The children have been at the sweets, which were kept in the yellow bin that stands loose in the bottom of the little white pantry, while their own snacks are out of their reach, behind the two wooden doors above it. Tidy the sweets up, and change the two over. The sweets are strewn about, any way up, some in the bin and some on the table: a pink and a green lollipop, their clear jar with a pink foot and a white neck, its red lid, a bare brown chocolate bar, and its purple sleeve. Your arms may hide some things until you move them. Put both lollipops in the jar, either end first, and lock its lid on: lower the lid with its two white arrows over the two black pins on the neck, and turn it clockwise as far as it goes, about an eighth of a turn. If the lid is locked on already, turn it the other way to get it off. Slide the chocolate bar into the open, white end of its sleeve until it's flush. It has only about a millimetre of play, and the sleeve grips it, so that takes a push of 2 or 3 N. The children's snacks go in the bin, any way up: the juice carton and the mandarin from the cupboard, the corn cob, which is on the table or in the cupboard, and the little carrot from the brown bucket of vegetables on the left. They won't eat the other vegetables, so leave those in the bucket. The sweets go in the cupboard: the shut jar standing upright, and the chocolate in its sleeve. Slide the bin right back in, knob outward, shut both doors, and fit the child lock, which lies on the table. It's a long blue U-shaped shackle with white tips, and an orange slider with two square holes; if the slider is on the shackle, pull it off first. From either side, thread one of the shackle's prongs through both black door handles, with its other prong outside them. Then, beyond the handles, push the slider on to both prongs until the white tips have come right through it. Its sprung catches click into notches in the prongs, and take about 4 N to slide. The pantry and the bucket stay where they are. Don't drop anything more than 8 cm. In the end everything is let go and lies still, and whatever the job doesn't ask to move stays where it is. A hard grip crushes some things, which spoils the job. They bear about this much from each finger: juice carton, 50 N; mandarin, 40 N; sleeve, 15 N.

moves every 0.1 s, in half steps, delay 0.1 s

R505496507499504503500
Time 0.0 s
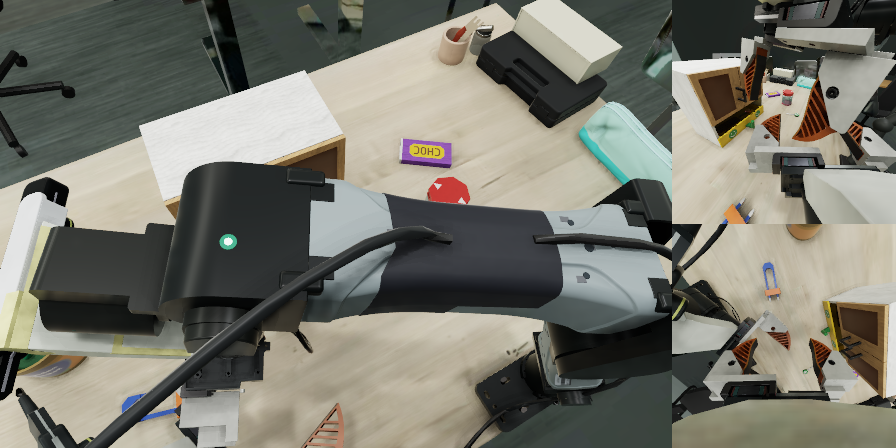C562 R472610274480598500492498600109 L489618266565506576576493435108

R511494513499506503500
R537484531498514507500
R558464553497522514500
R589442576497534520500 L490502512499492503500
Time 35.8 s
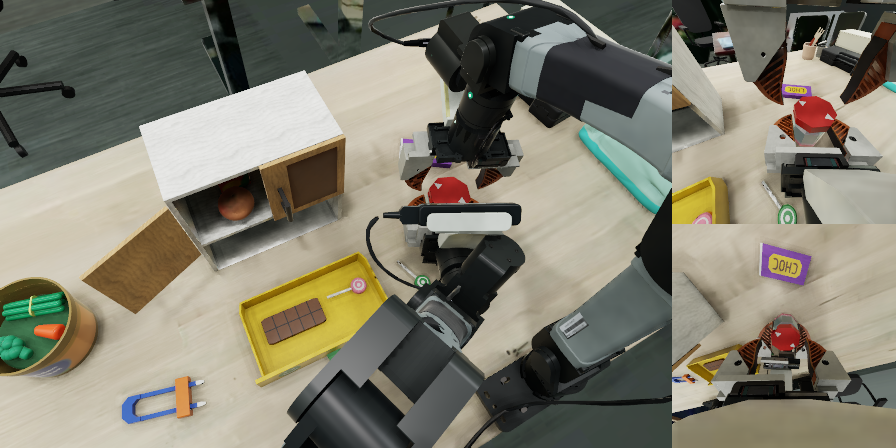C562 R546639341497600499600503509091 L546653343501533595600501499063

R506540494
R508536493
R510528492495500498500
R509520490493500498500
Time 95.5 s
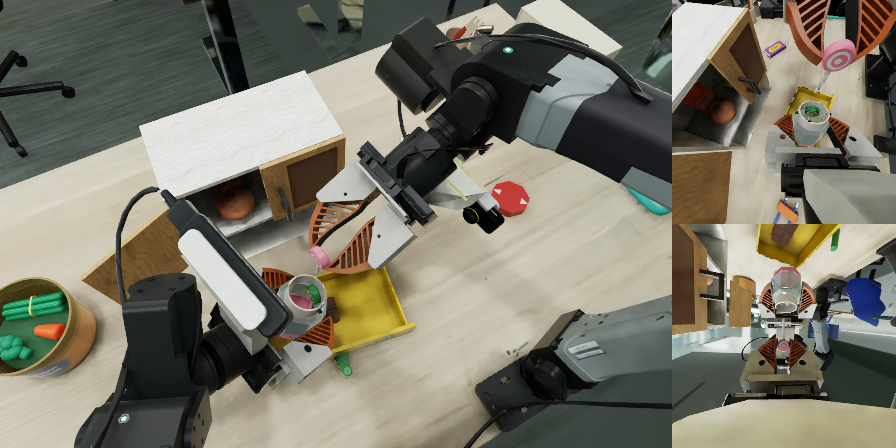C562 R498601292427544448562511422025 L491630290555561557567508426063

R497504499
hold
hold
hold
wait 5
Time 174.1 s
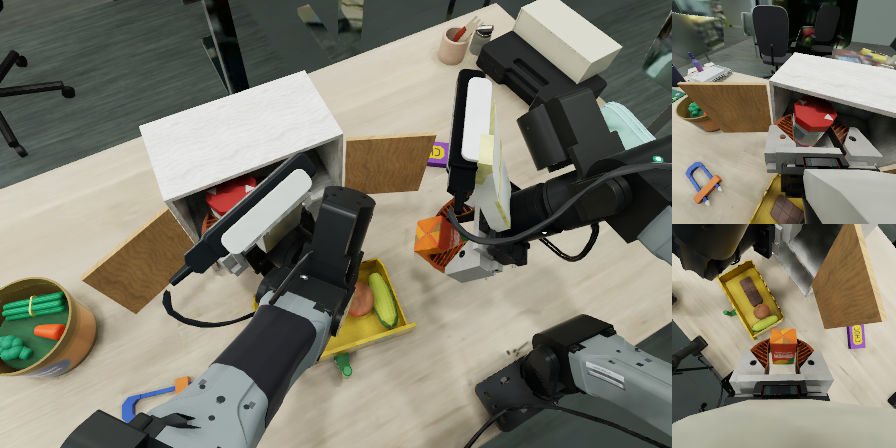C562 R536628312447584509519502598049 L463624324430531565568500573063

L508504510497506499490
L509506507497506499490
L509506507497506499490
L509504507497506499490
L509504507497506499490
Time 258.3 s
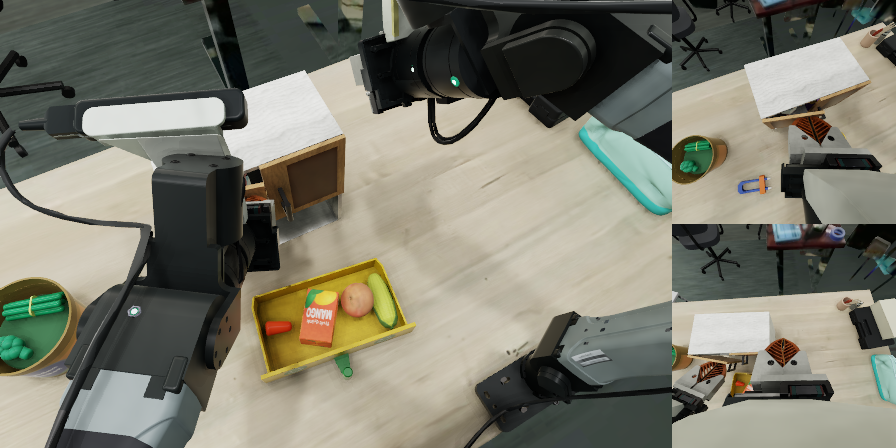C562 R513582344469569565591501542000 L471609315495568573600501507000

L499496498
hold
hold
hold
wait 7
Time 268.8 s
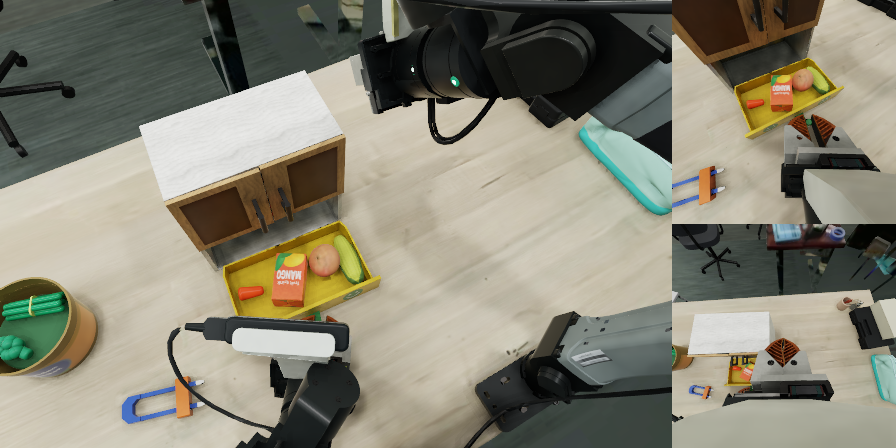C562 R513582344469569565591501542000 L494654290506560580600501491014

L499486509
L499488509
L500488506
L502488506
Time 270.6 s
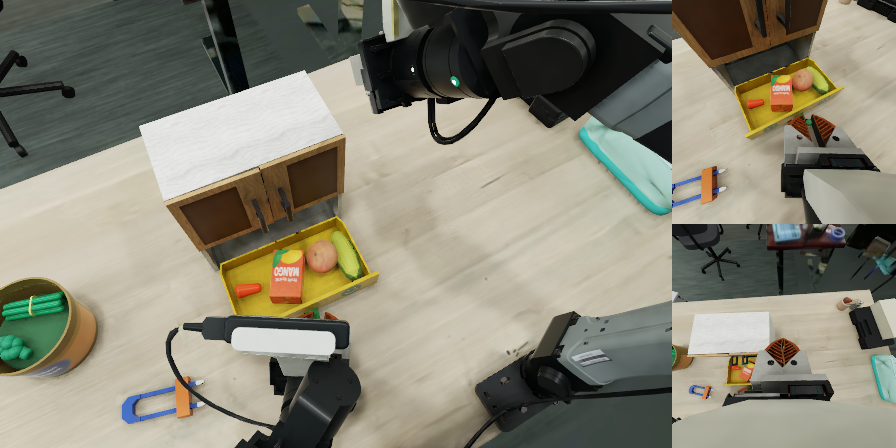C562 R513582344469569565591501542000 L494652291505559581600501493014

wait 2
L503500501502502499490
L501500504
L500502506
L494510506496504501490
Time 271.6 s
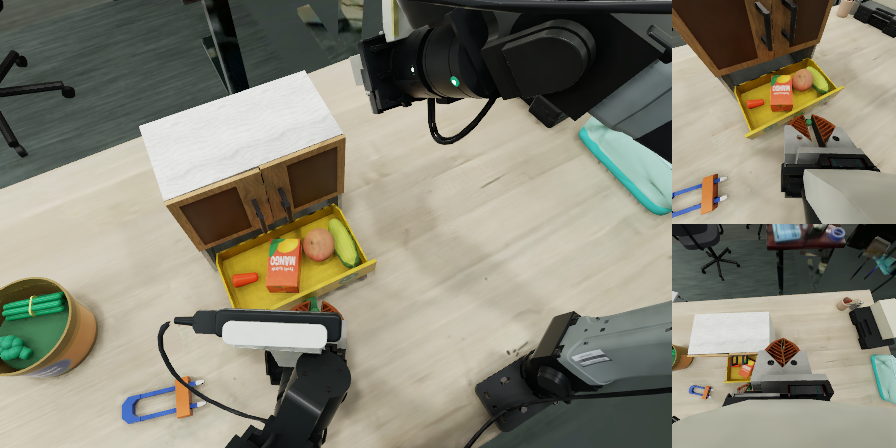C562 R513582344469569565591501542000 L492649295505555583600500494014

L496520512492506503490
L496520512492504503490
L499518509492504503490
L499518504494504502490
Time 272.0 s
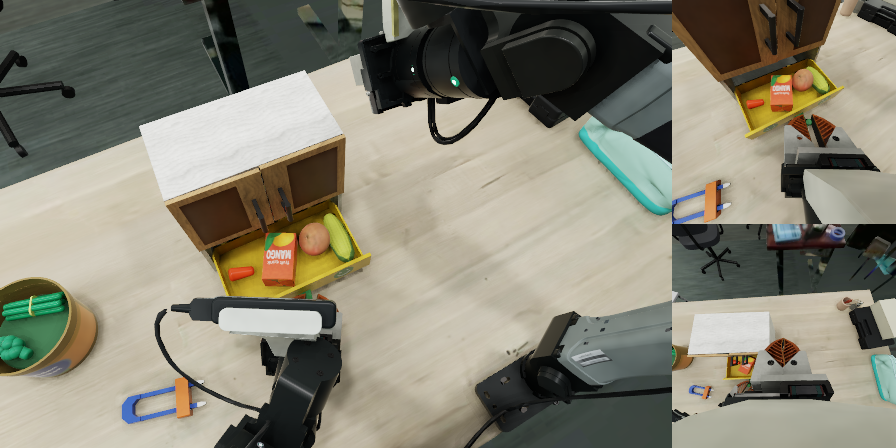C562 R513582344469569565591501542000 L490650297504556583600501494014

L501516502494504500490
L501518497494504500490
L501520497494504500490
L503520497494504500490
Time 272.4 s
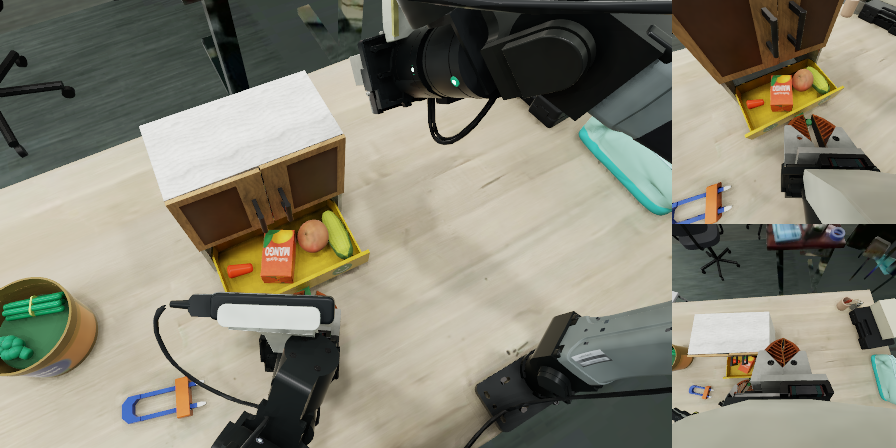C562 R513582344469569565591501542000 L490650298505556583600501494014

L502520495492504501490
L502520495492504501490
L503516497494504500490
L503512497
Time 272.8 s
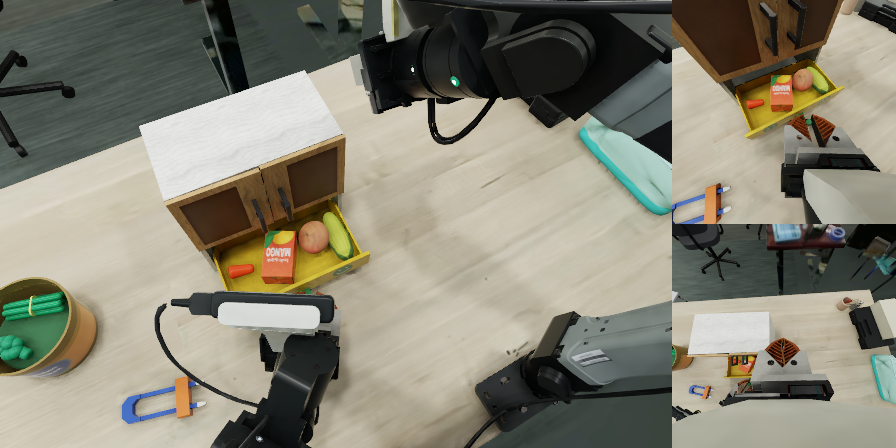C562 R513582344469569565591501542000 L490651298506557582600500493014

L501506497
hold
hold
L501500504
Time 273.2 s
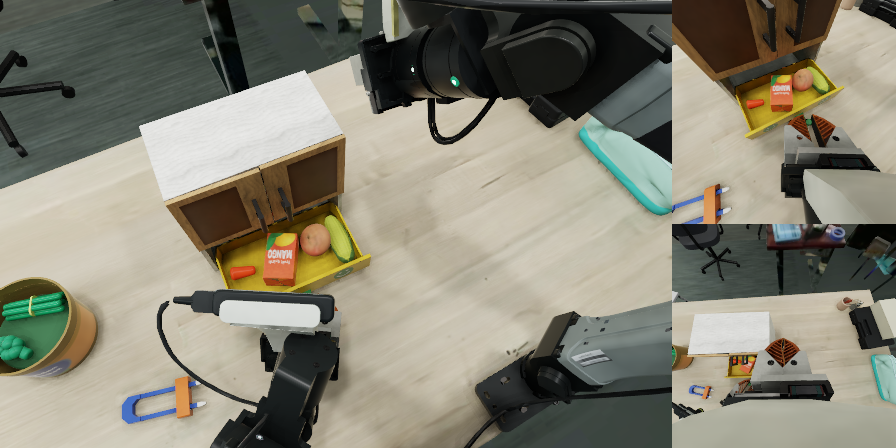C562 R513582344469569565591501542000 L490652298506558581600500492014

L501498508
L495498521
L492498531
L488498538
L487494541
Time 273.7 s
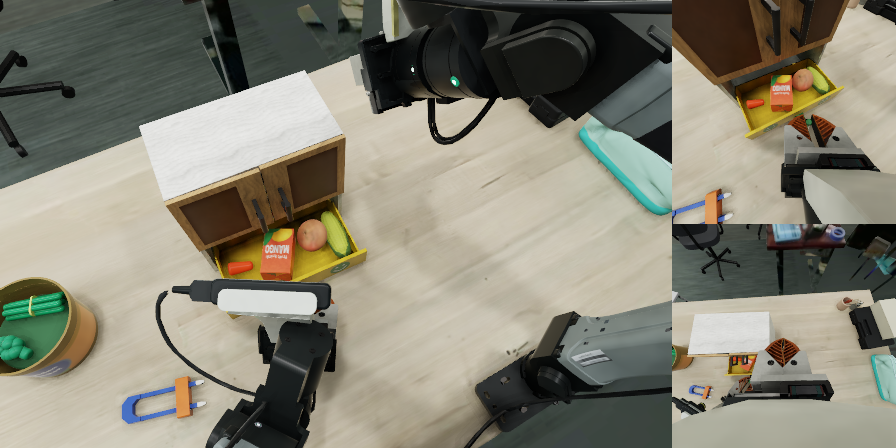C562 R513582344469569565591501542000 L488653302505559580600501493014

L486494543
L489492545504502501490
L487496547
L487496547
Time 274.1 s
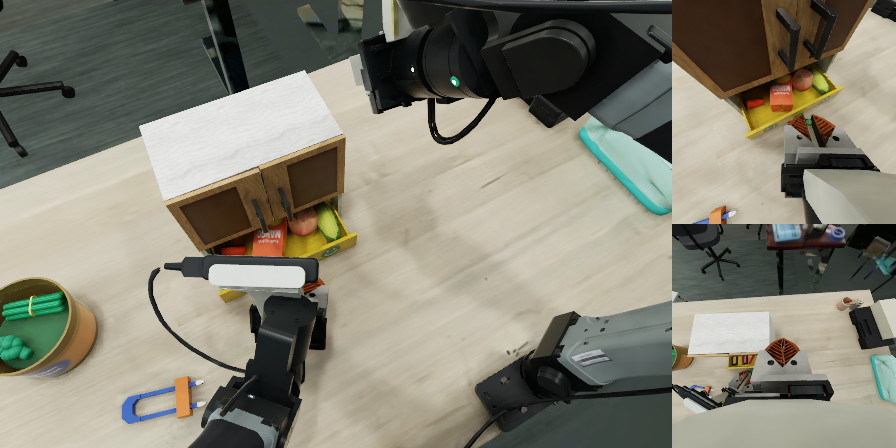C562 R513582344469569565591501542000 L485653309504559581600501495014

L487496545
L487496541
L491498533504502499490
L493498528
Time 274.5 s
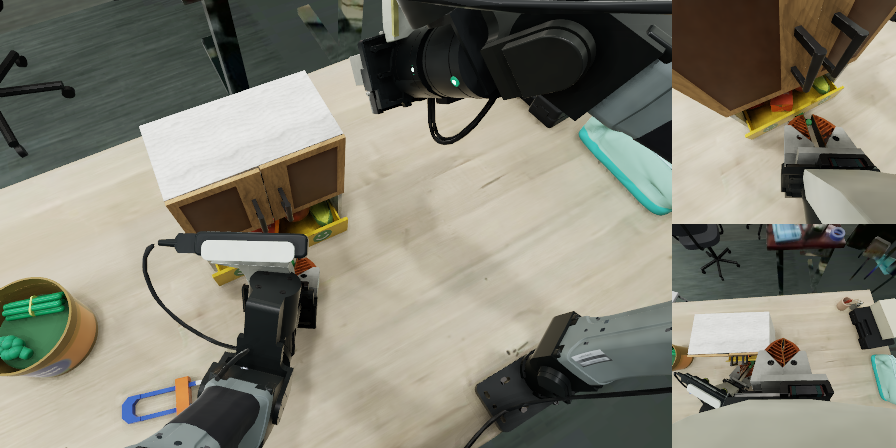C562 R513582344469569565591501542000 L481653316503559581600501495014

L497498520
L496500518
L498500513
L501500508
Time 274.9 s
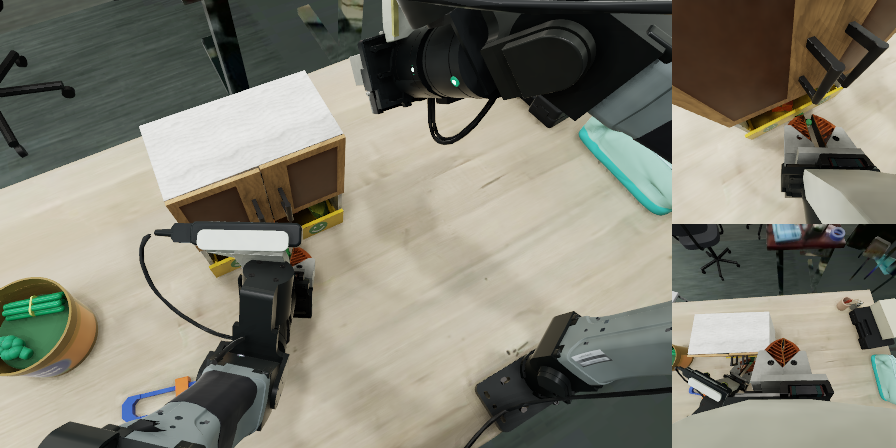C562 R513582344469569565591501542000 L480653319503558581600501495014

L503500503
L503500503
L503500503
hold
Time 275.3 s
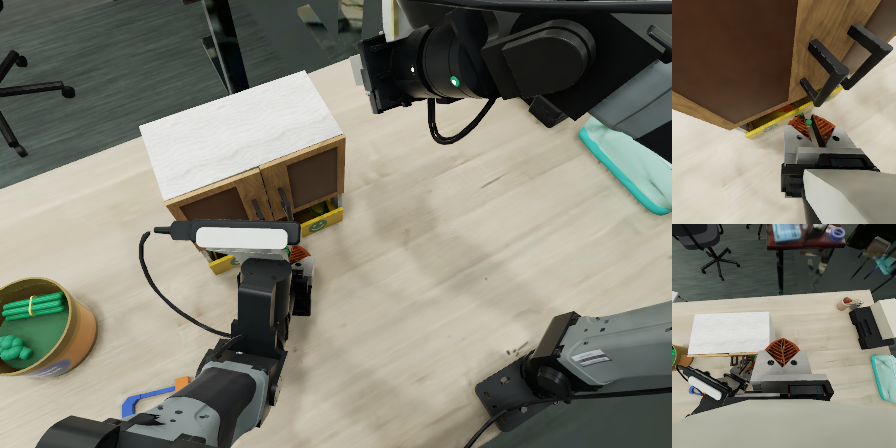C562 R513582344469569565591501542000 L480653319504558581600502495014

hold
hold
hold
L502500499499498498533
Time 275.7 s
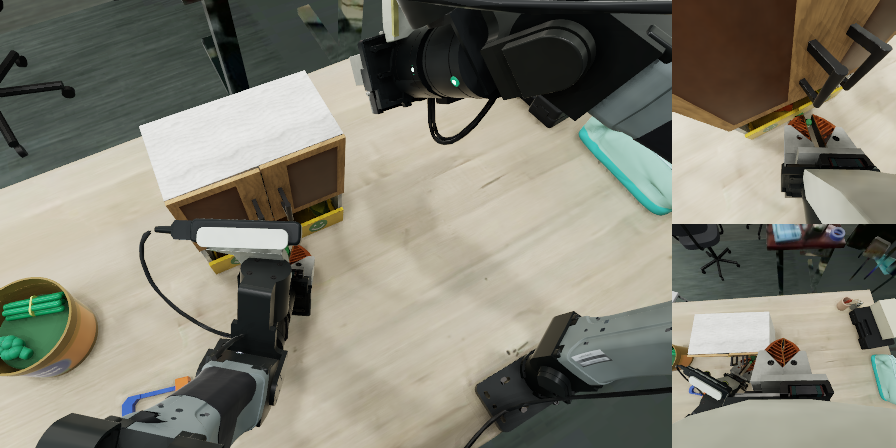C562 R513582344469569565591501542000 L480653319504558581600502494014

L502500499499498498533
L500508494496498499522
L495526481489498500500
L495524481491498499500
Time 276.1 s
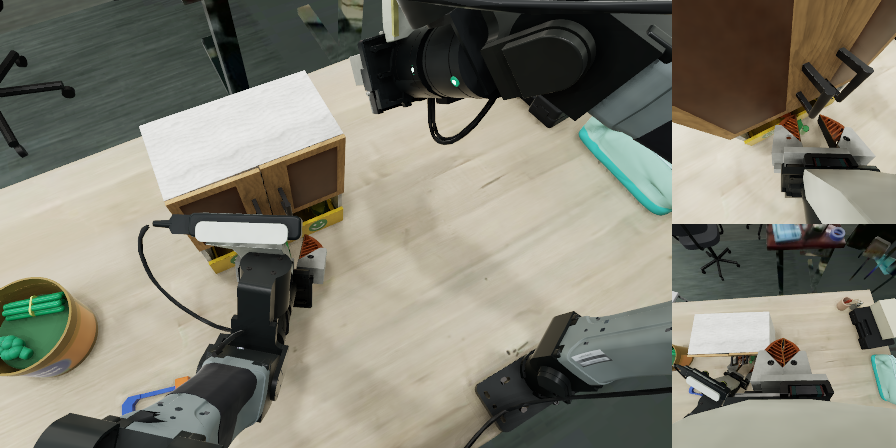C562 R513582344469569565591501542000 L481650322505554584600501494046

L495524481491498499500
L494524472489498500500
L493524464487498500500
L495518446485500501500
L496512429483500500500
L491510410479508495500
L486516397474514493500
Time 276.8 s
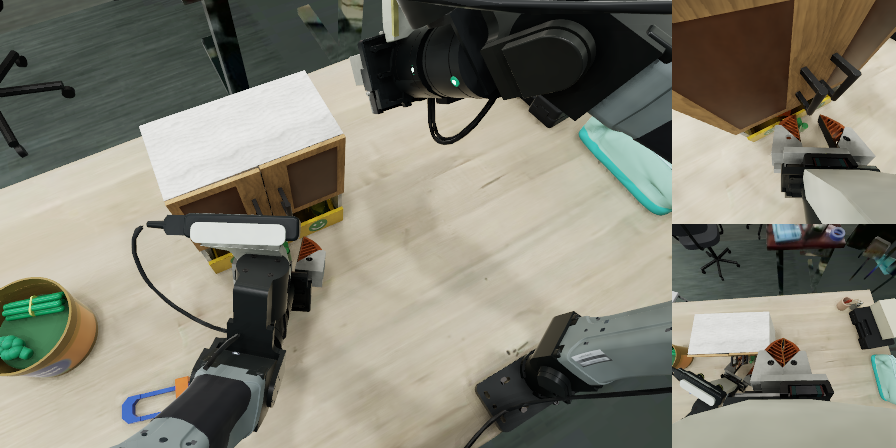C562 R513582344469569565591501542000 L480646317505557582600501494046

L470520394469524486500
L464520394468534482500
L458514396470542481506
L466502400476552481506
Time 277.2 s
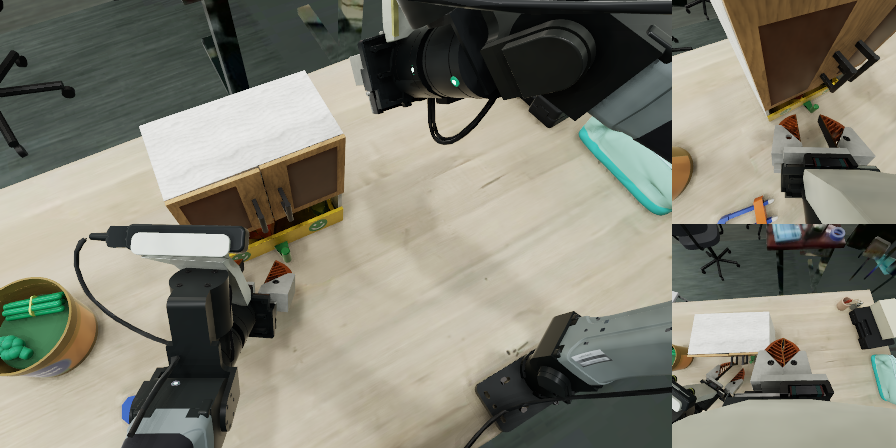C562 R513582344469569565591501542000 L466646304512569572599492490049

L464460419494554483506
L462418442512554487500
L459390451528550496500
L456378454539546503500
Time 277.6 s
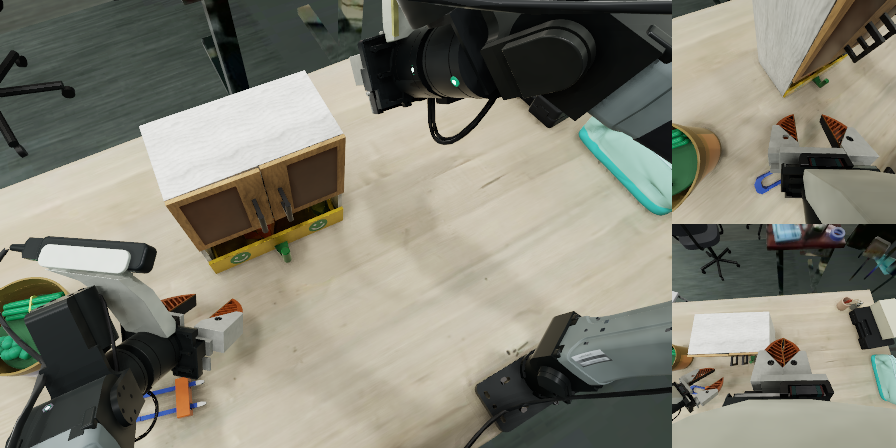C562 R513582344469569565591501542000 L450635290528571564596483477054

L456374450546538509505
L454372451549534512505
L455382457547528513505
L452394467547522513500
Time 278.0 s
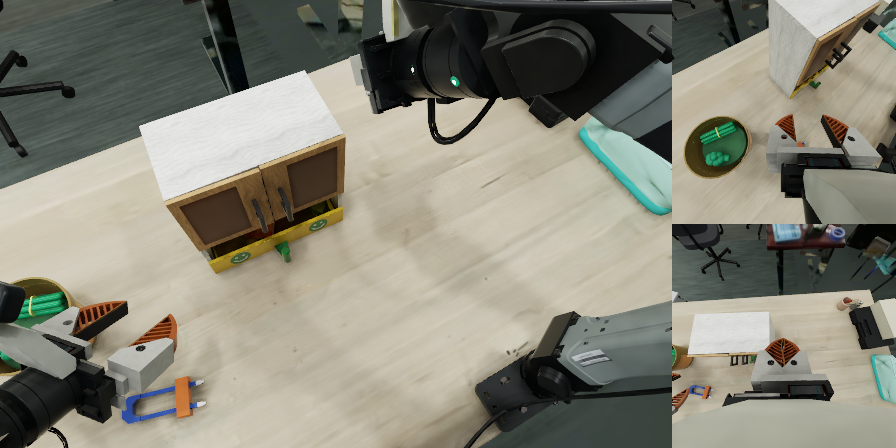C562 R513582344469569565591501542000 L439617282529562573595492468060

L457434482536516506500
L463464492526510501500
L489484500516508496500
L509494501510508492500
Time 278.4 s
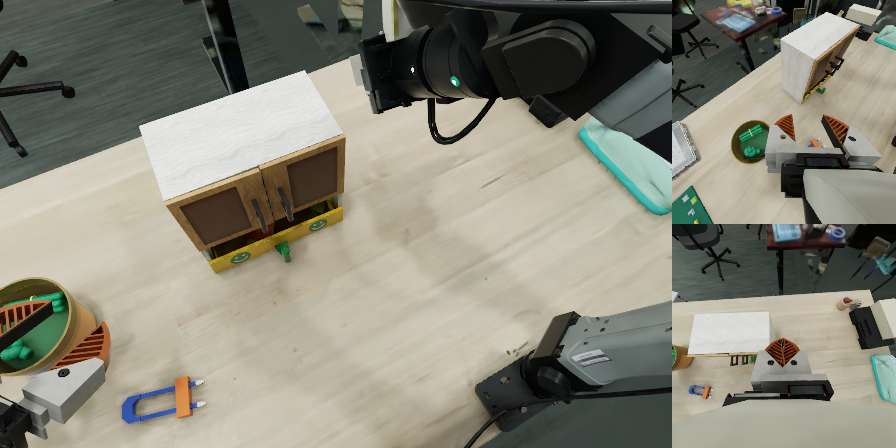C562 R513582344469569565591501542000 L428608279526554580594505466061

L522498501506506487500
L522500501505504485500
L522502501505504483500
L523504500502504482500
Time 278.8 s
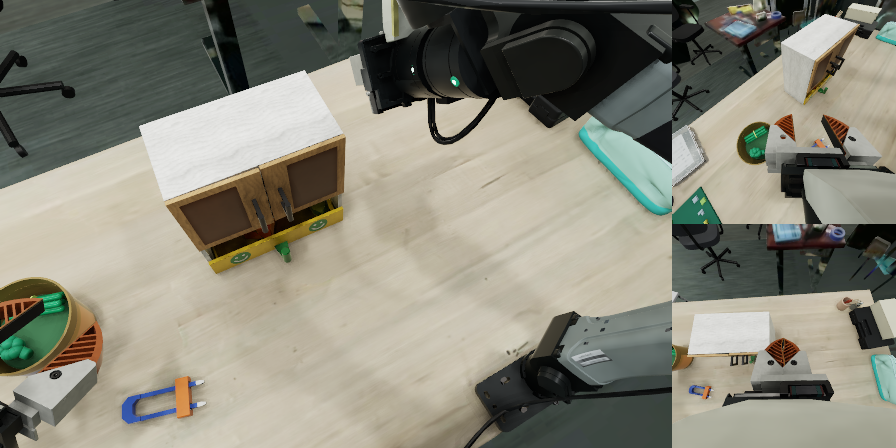C562 R513582344469569565591501542000 L429607279528553580593505464061

L517504500503502486500
L511504500501500491500
L510506498500500494500
L508508497
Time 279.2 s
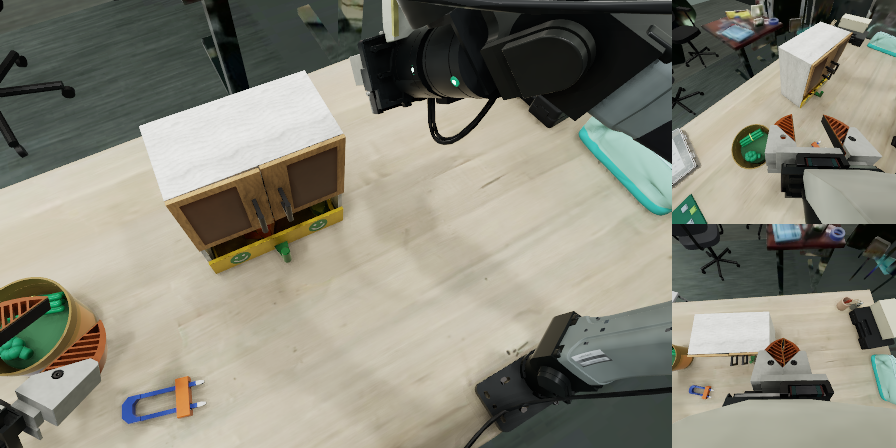C562 R513582344469569565591501542000 L430607279530550581593504463062

L508510497
L506510498
L506508498
L502504499
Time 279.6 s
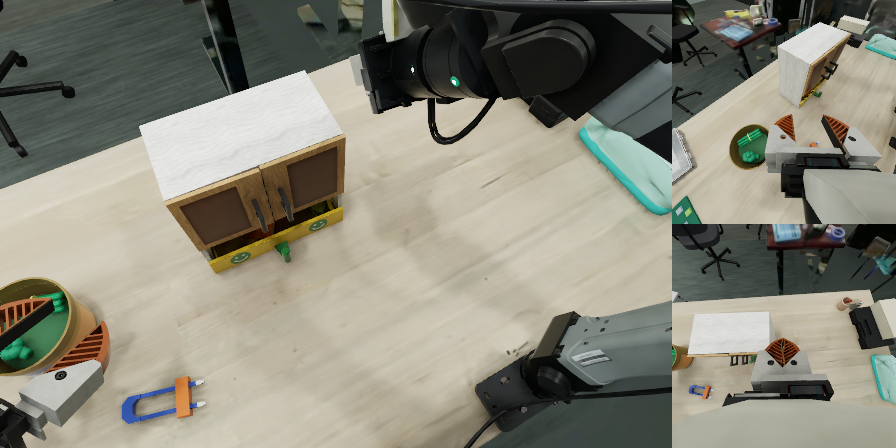C562 R513582344469569565591501542000 L430608279531550581593502463062

hold
hold
hold
R491502486501492502506
R482506473501484504506
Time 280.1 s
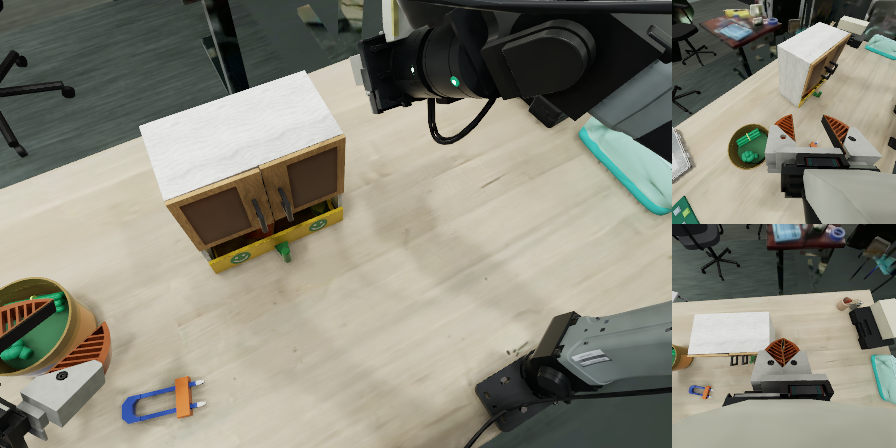C562 R512582344469569565591501542000 L430608279531550581593501463062

R467522438502466506510
R453532400503448508510
R438546371502434506516
R430556361502428506512
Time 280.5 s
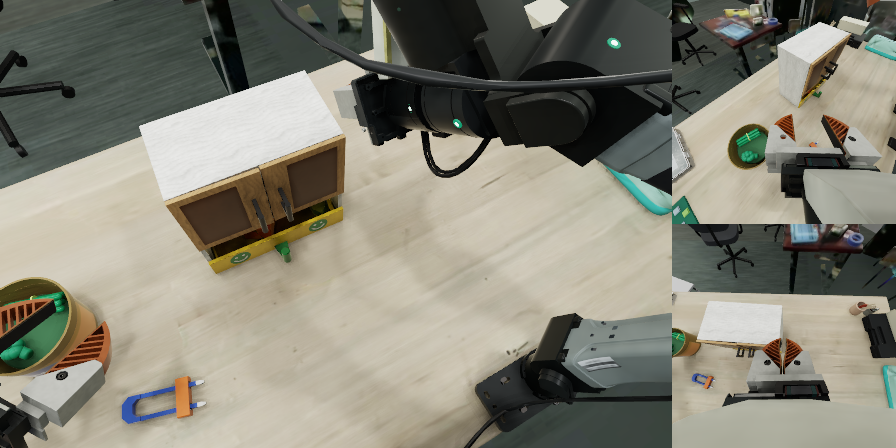C562 R506588334454566559581503559016 L430608279531550581593501463062

R421572360501424504516
R418582364501424502511
R419586366501426504516
R422588367502426506511
